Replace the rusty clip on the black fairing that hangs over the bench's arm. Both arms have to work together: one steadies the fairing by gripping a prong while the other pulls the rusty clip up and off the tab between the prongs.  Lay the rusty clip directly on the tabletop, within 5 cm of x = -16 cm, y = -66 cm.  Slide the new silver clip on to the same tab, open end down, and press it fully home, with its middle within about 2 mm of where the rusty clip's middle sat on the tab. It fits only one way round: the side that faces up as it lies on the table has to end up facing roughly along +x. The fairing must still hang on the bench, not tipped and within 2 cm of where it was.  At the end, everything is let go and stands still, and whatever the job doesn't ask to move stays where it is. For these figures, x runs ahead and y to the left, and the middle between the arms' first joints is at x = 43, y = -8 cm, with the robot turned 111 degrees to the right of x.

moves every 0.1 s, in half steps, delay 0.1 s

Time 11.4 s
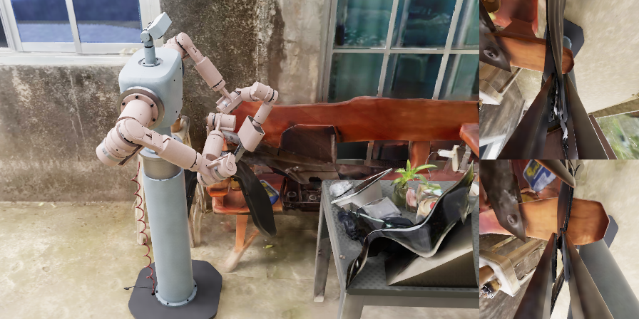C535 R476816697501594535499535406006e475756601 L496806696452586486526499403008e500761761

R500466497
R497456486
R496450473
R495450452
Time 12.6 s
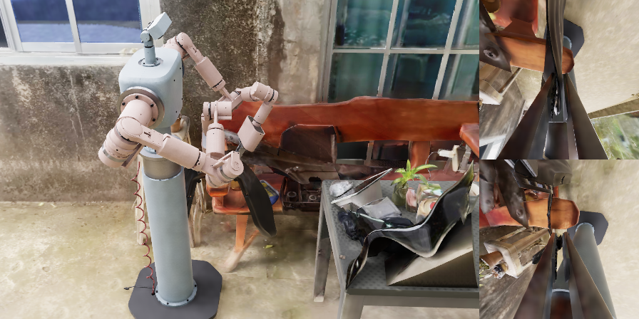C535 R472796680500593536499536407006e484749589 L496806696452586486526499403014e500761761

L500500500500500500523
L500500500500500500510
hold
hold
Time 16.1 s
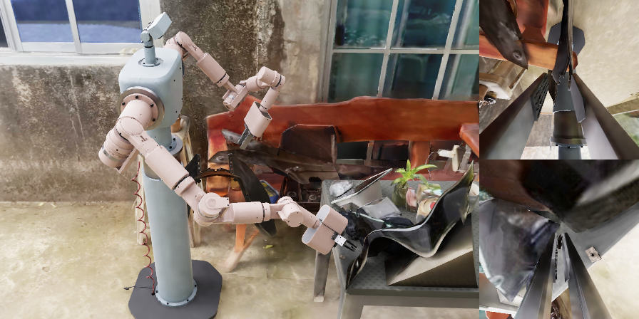C535 R605812568576565507445569452006e478745536 L503793705452587487526500403030e506753765

hold
R501502501
R501504501
R503504503
R503504500
R503504503
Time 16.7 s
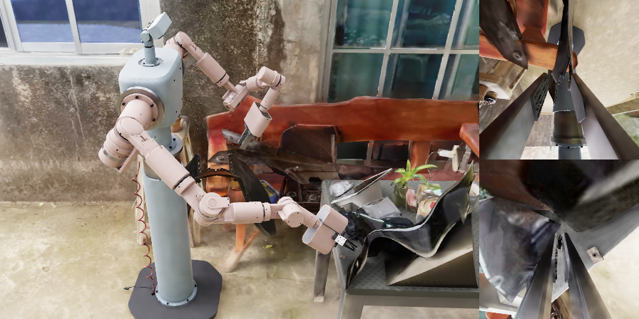C535 R605813569576565507446569452006e478745537 L503793705452587487526500403030e506753765

R503504503
R501504501
R501504501
R503504503
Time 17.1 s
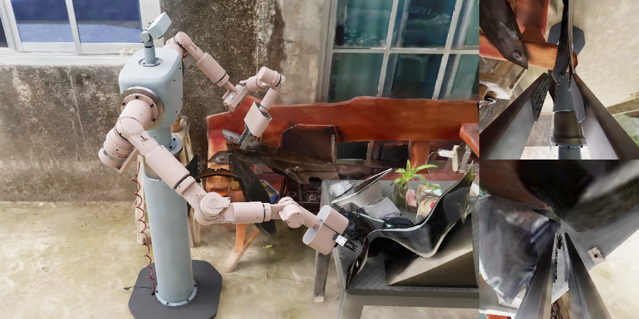C535 R606813569576565507446569452006e478745538 L503793705452587487526500403030e506753765

R503504503
R503504503
R501504501
R501504501
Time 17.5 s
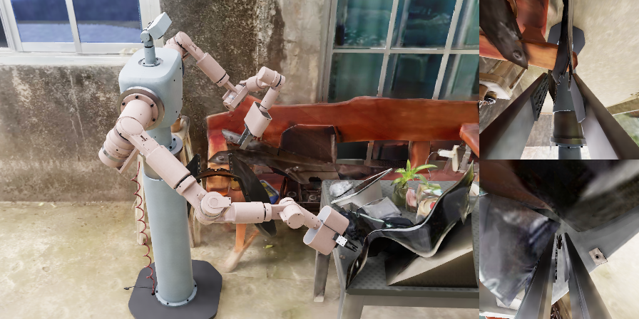C535 R606814569576565507446569452006e479746539 L503793705452587487526500403030e506753765

R503504503
R503504503
R503504503
R501504501
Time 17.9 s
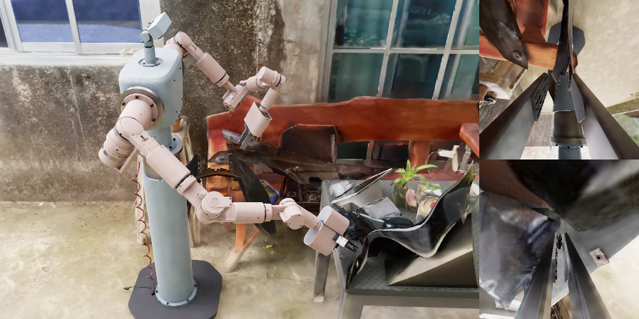C535 R607815570576565507446569452006e479746540 L503793705452587487526500403030e506753765

R501504501
R503504503
R503504503
R501504501
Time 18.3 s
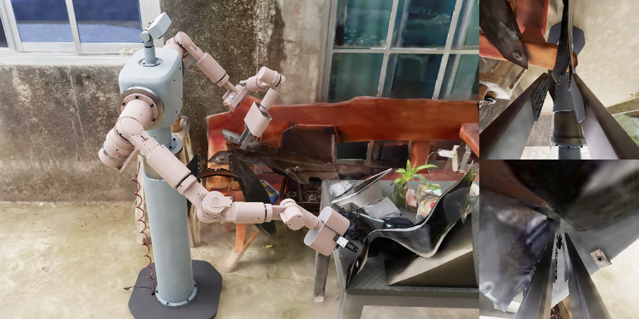C535 R607816570576565507446569452006e479746541 L503793705452587487526500403030e506753765

R500504500
R500506500
R500506500
hold
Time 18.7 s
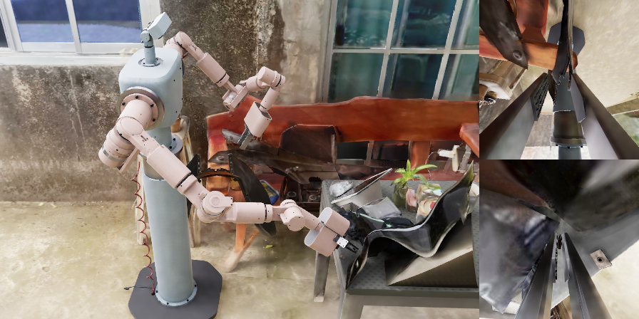C535 R607817570576565507446569452005e480746541 L503793705452587487526500403030e506753765

R500504500
R500506500
R499506501
hold
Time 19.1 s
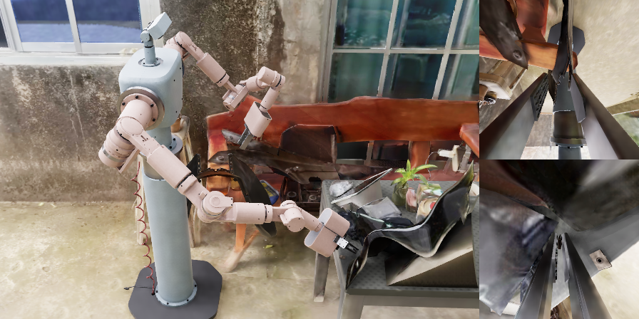C535 R607818570576565507446569452005e480747542 L503793705452587487526500403030e506753765

R500502500
R500504500
R500506500
hold
